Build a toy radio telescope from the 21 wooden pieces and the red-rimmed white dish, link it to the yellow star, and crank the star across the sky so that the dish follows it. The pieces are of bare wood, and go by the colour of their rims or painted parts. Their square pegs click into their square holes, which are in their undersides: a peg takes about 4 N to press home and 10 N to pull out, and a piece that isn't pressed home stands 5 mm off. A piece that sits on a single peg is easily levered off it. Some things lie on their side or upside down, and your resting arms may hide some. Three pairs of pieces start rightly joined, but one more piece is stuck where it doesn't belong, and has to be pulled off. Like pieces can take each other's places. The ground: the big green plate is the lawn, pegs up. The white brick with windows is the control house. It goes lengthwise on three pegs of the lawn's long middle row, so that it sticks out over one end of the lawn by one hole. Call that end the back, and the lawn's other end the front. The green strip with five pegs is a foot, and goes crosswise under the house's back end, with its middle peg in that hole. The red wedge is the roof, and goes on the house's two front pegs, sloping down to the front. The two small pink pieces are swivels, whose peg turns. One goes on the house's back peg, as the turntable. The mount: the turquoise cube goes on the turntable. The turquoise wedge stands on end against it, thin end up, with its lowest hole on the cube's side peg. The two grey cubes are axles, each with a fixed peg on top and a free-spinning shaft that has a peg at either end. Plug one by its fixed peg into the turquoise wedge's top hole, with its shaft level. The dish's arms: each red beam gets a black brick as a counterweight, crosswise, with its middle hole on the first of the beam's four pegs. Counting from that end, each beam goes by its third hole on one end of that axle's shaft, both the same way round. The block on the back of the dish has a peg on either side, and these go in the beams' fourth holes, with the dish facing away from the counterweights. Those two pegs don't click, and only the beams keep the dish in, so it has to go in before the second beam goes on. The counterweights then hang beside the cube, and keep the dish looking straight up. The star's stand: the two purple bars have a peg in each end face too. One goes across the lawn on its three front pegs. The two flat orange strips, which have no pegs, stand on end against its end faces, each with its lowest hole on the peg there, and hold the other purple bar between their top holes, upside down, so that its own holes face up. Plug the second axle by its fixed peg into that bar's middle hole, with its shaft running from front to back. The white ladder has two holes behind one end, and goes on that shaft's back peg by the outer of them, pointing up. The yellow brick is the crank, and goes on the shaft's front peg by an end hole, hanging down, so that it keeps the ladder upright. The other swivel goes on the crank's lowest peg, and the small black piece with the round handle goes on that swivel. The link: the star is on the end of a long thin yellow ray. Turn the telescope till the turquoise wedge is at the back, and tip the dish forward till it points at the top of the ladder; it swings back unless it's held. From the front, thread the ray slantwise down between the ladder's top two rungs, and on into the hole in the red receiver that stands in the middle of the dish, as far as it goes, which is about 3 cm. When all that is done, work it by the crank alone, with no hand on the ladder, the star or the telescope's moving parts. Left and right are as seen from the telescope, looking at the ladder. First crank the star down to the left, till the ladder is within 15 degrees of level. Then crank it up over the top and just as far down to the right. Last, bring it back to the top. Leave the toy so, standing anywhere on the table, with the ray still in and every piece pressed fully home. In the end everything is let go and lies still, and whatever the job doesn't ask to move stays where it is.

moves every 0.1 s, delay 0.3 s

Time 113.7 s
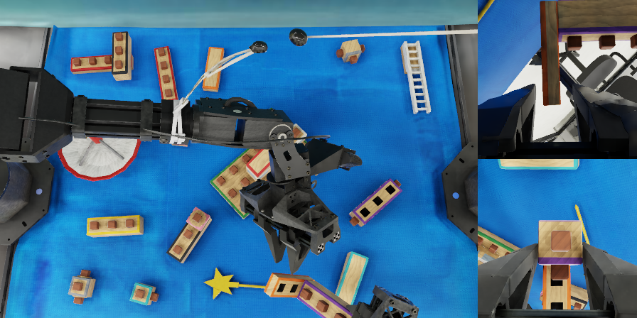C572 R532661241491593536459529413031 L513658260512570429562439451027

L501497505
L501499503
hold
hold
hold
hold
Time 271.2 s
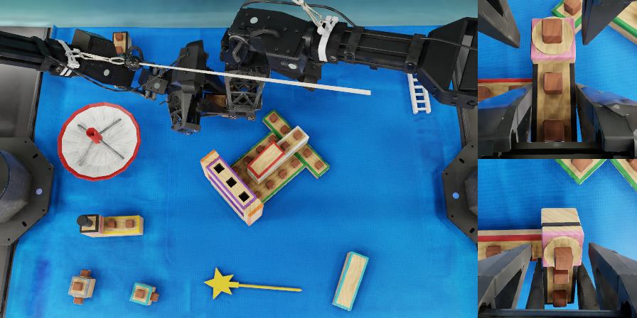C572 R498681338499600499490499401044 L491686337580560497490509401031

R499503499503500498500 L494513499499500504490
R497504497503500497500 L494513499499500504490
R497505495503499497500 L494513499499500504490
R495506494503498497500 L494513499499500504490
R495508495503498497500 L494513499499500504490
R495507496502499498500 L494513499499500504490
R496506497 L494513499499500504490
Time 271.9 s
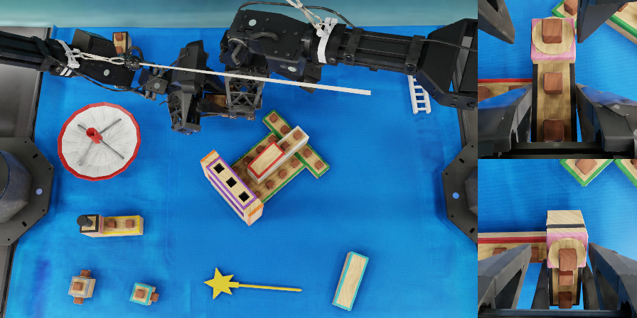C572 R498680339502600503488504401044 L491686337580560497490509401031

R496506497 L494513499499500504490
R497506496 L494513499499500504490
R497506497 L494513499499500504490
R497504497 L494513499499500504490
R498502498 L494513499499500504490
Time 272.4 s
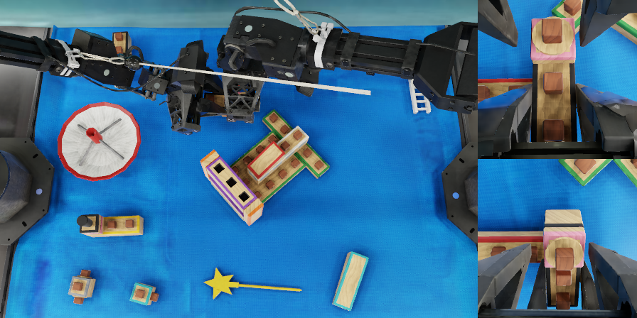C572 R497681338503600505488505401044 L491686337580560497490509401031

L494513499499500504490
L494513499499500504490
L494513499499500504490
L494513499499500504490
R500500500500500500460 L494513499499500504490
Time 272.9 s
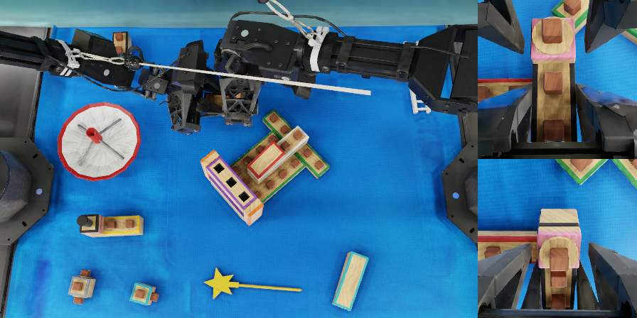C572 R497682337504600505489506401044 L491686337580560497489509401031

R500500500500500500460 L494513499499500504490
R500500500500500500470 L494513499499500504490
R500501500500500500471 L494513499499500504490
R500501500500500500471 L494513499499500504490
L494513499499500504490
L494513499499500504490
L494513499499500504490
L494513499499500504490
L494513499499500504490
L494513499499500504490
L494513499499500504490
L494513499499500504490
R500500500 L490519497501502507490
L486524495503504510490
L484527494503504511490
L482530493503504511490
